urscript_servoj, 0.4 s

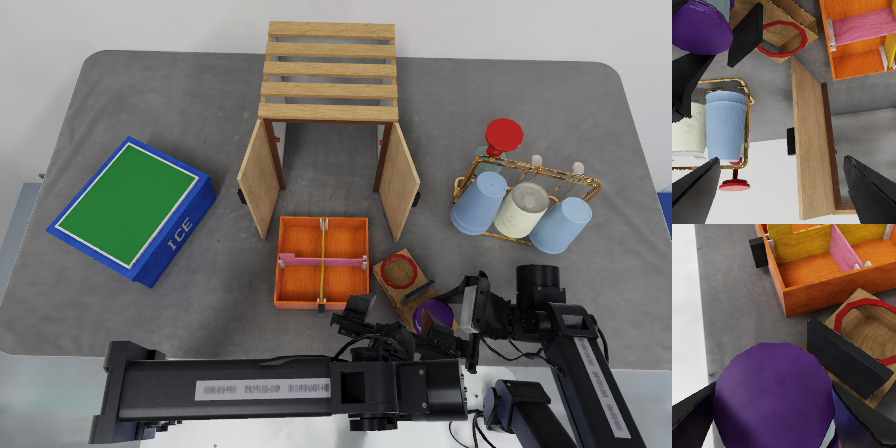R joints -3 53 29 -54 -50 -70, 155 -180 92, 15 75 -64, 96 -27 -8, 66. L joints -87 105 101 -66 -45 119, 146 -94 229, 71 -21 -68, 30 95 2, 74. Camera 1 1 855, 40 0 -92, 2 -100 1
servoj([-0.0481, 0.9164, 0.5060, -0.9340, -0.8708, -1.2161]) # right
rq_move(70) # right
servoj([-1.5171, 1.8271, 1.7678, -1.1569, -0.7913, 2.0742]) # left
rq_move(47) # left

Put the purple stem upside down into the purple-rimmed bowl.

servoj([-0.0461, 0.9171, 0.4877, -0.8921, -0.7931, -1.2147]) # right
rq_move(37) # right
rq_move(46) # left
